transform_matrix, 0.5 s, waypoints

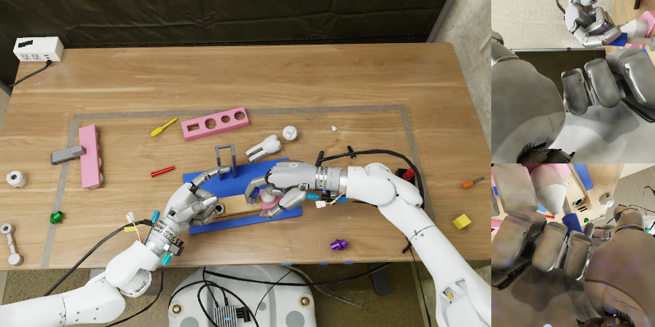R 408 -45 131, -41 59 -69, -80 -60 -3, 35, tips -65 -142 228, -61 -186 229, -31 -146 129, -10 -149 126, 9 -156 117. L 420 29 227, -4 -92 39, 81 -26 -53, 95, tips -64 112 217, -67 226 217, -20 149 122, 1 151 118, 20 157 110. Camera 107 0 1036, 42 -2 -91, -6 -100 0
right matrix: 0.432 -0.801 -0.414 0.408 -0.543 -0.598 0.590 -0.045 -0.720 -0.030 -0.694 0.131; gripper: 0.035; thumb: -0.065 -0.142 0.228; index: -0.061 -0.186 0.229; middle: -0.031 -0.146 0.129; ring: -0.010 -0.149 0.126; little: 0.009 -0.156 0.117
left matrix: -0.589 0.807 -0.044 0.420 -0.288 -0.260 -0.922 0.029 -0.755 -0.530 0.385 0.227; gripper: 0.095; thumb: -0.064 0.112 0.217; index: -0.067 0.226 0.217; middle: -0.020 0.149 0.122; ring: 0.001 0.151 0.118; little: 0.020 0.157 0.110

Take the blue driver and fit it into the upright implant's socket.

right matrix: 0.450 -0.783 -0.430 0.413 -0.539 -0.622 0.569 -0.046 -0.712 -0.024 -0.701 0.129; gripper: 0.037
left matrix: -0.589 0.807 -0.046 0.420 -0.287 -0.261 -0.922 0.029 -0.756 -0.530 0.385 0.227
